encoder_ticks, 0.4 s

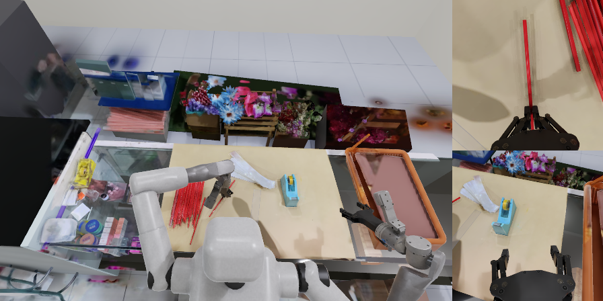R joints -68 44 106 -122 48 60 70, 250 -454 254, 75 27 -60, 33 -94 0, 72. L joints -111 21 117 -92 6 -52 -58, 391 46 25, 0 0 -100, 53 85 0, 4. Camera -90 37 1126, 57 0 -82, 2 -100 1
1278,2553,3255,664,2591,2728,2849,72,782,2283,3384,996,2118,1454,1384,4

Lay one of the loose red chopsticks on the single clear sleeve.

1278,2553,3255,664,2591,2728,2849,72,743,2272,3382,993,2068,1446,1366,0
